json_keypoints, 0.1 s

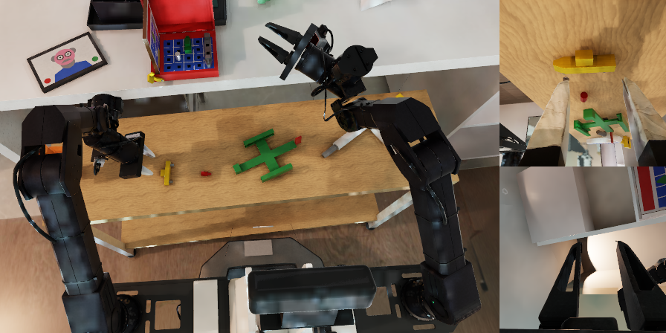R 515 -14 159, 52 82 25, -21 40 -89, 31. L 369 289 -133, 0 -37 -93, 100 -6 3, 42. Camera 6 55 705, 38 -3 -93, -6 -100 0
{"right": {"points": [453.3, -112.9, 128.9, 520.8, -24.8, 181.4, 509.8, -4.2, 135.7]}, "left": {"points": [368.4, 332.6, -21.1, 399.6, 286.8, -132.0, 337.7, 290.4, -133.5]}}

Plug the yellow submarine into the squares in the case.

{"right": {"points": [453.3, -112.8, 128.9, 520.8, -25.0, 181.9, 509.8, -4.0, 135.4]}, "left": {"points": [368.4, 335.0, -24.1, 398.3, 288.0, -134.8, 336.1, 291.0, -135.4]}}
